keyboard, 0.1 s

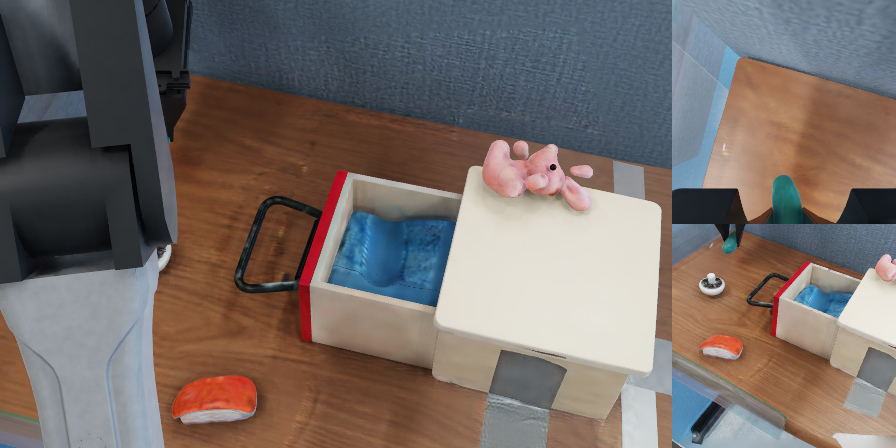R -164 556 515, -2 96 28, 100 2 1, 22. Camera 610, 0 81 59, 100 0 0

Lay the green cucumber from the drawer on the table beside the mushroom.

> x6
